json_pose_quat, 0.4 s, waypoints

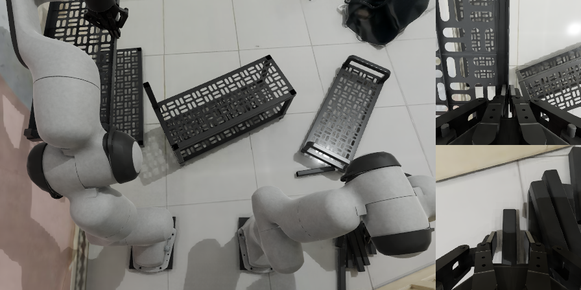R -22 -675 44, -57 1 -82, 0 100 1, 37. L 561 279 531, -1 0 -100, 9 -100 0, 4. Camera -50 -39 1190, 35 0 -94, 1 -100 1
{"right": {"position": [-0.022, -0.675, 0.044], "rotation": [0.299, 0.000, -0.954, -0.003], "gripper": 0.037}, "left": {"position": [0.561, 0.279, 0.531], "rotation": [0.001, 0.999, 0.045, -0.007], "gripper": 0.004}}

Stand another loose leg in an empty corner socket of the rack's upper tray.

{"right": {"position": [-0.031, -0.683, 0.032], "rotation": [0.301, -0.001, -0.954, -0.002]}, "left": {"gripper": 0.000}}
